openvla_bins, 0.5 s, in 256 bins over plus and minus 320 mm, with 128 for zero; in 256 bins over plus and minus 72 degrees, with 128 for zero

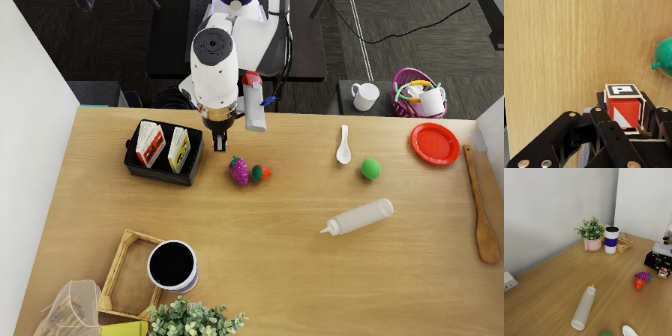R -81 -65 898, -4 42 90, 6 90 -42, 35. Camera 828, 5 -44 -90

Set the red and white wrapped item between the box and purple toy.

127 131 133 126 128 128 0
